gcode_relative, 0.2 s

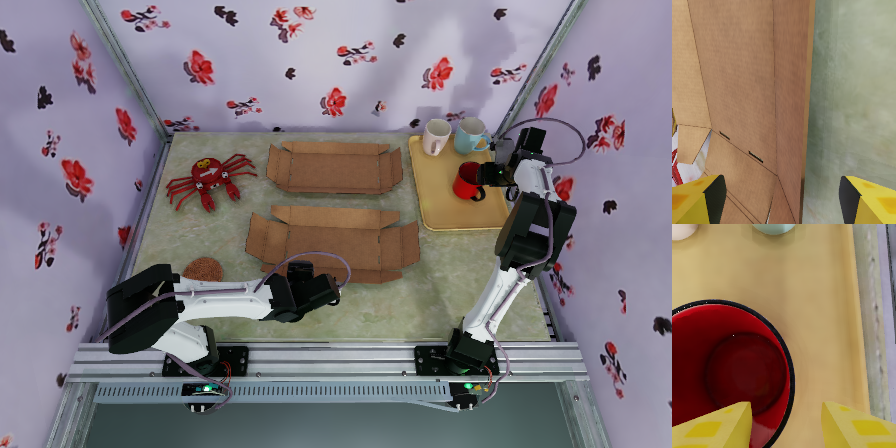R 493 -459 100, 55 2 -84, 2 -100 -1, 35. L 190 75 60, 67 -5 -74, -74 4 -67, 58. Camera -174 2 949, 51 -1 -86, -1 -100 1

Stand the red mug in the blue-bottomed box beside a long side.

T1 G91 G1 X3.5 Y0.8 Z-4.4 A0.0 B0.0 C0.0 S34.4
T2 G91 G1 X3.8 Y-0.4 Z-3.4 A0.0 B0.0 C0.0 S57.7
